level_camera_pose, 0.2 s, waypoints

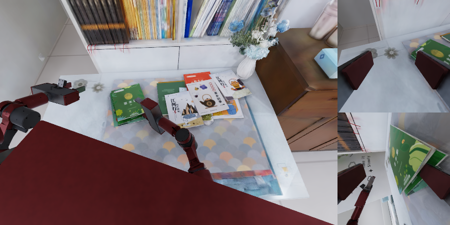R -132 648 439, -65 35 68, 24 94 -26, 92. L -443 582 514, 25 53 81, 96 0 -29, 69. Base. Head 19 57. Camera 725, 0 84 54, 100 0 0
R467662360435535568524594474092 L389646379525553581596500471069 B500500500 E500500

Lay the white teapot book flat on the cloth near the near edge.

R471660355435535568524594475092 L389646379525553581596500471070
